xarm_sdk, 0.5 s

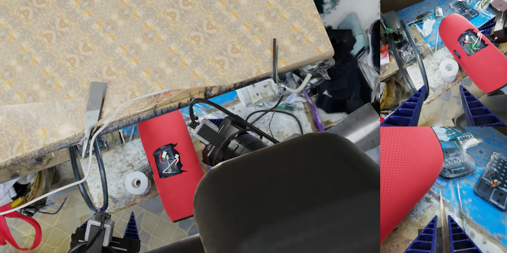R 285 -41 25, 64 33 -70, 59 -79 17, 18. L 156 191 149, 65 -38 -66, -51 -86 -1, 57. Camera 129 48 1107, 15 -5 -99, -33 -94 0
right.set_servo_cartesian([285.4, -41.2, 24.6, 166.1, -44.1, 46.8])
right.set_gripper_position(152)
left.set_servo_cartesian([156.5, 191.5, 149.4, -178.9, -49.0, -31.5])
left.set_gripper_position(468)

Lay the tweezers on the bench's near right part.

right.set_servo_cartesian([289.8, -39.5, 18.0, 166.3, -44.1, 46.6])
right.set_gripper_position(148)
left.set_servo_cartesian([156.2, 191.6, 149.4, -178.9, -48.9, -31.5])
left.set_gripper_position(460)
